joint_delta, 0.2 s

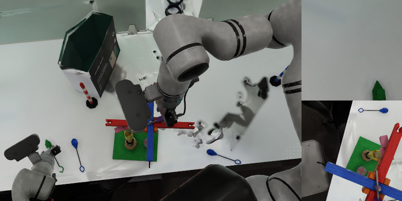R joints 92 64 -123 -92 107 102 0, 286 -100 358, 6 1 -100, 98 -21 6, 26. L joints -43 -89 143 65 -41 -40 -55, 479 242 38, 50 -2 -87, -3 -100 0, 34. Camera 124 49 1017, 30 -20 -93, -57 -82 0

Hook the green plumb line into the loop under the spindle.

R500500500500500500500501 L473471503420458532544501
